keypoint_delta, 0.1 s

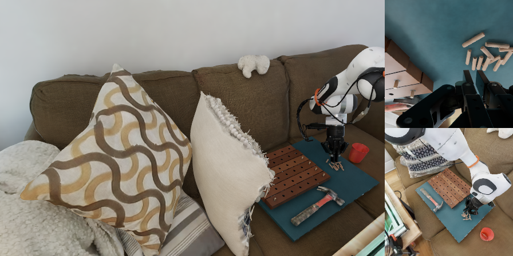R 727 790 835, 4 83 -56, 99 2 11, 13. Camera 880, 3 60 80, 100 -5 0

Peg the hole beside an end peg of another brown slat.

R493519507512499497503498497
